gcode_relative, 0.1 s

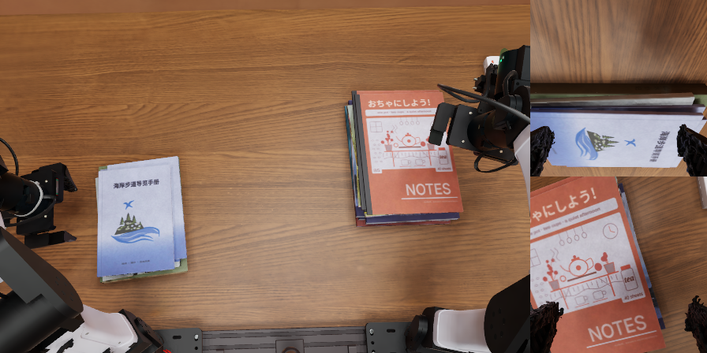R 337 -317 181, 30 -3 -95, -29 -96 -6, 89. L 241 386 103, 2 -24 -97, 99 10 0, 89. Camera 32 35 897, 32 -1 -95, -3 -100 0

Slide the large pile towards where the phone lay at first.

T1 G91 G1 X0.0 Y-5.0 Z-1.8 A1.9 B1.6 C-4.3 S89.6
T2 G91 G1 X0.1 Y0.1 Z1.5 A0.0 B0.0 C0.0 S89.6
